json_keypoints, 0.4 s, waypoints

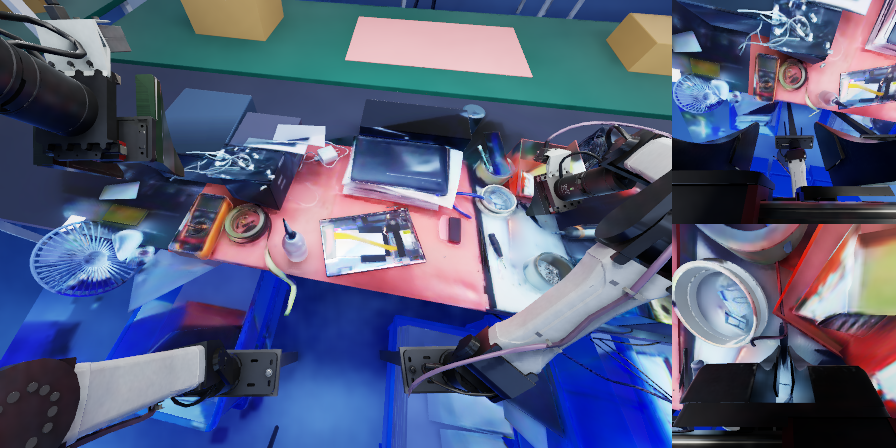R 363 -535 13, 38 11 -92, 25 -97 -1, 10. L 273 277 300, 46 0 -89, 0 -100 1, 87. Camera 44 5 542, 48 0 -88, -2 -100 -1
{"right": {"points": [317.7, -548.0, 123.2, 359.0, -520.8, 12.9, 366.7, -550.1, 12.7]}, "left": {"points": [217.9, 277.0, 406.1, 273.2, 223.0, 299.9, 272.9, 330.0, 299.3]}}

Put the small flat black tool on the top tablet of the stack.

{"right": {"points": [308.4, -547.4, 135.5, 354.5, -535.3, 24.9, 355.0, -555.3, 24.7]}}
